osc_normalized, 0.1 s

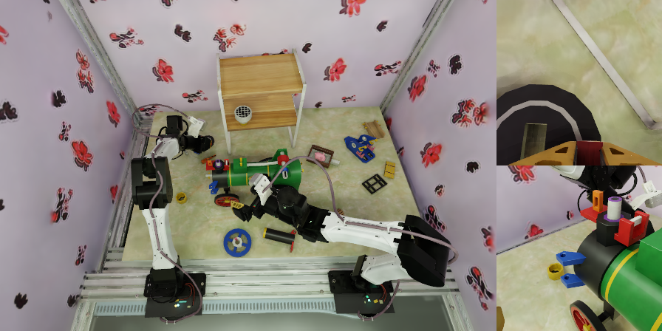R 235 70 220, 55 81 -22, 82 -57 -4, 93. L 547 227 60, 49 -57 -66, -55 -79 28, 13. Camera -129 44 961, 53 1 -85, -1 -100 -2

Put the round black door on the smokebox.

[0.000, 0.000, 0.000, 0.000, 0.000, 0.000, -1.00, -0.065, 0.012, 0.027, -0.087, 0.032, 0.029, 1.00]
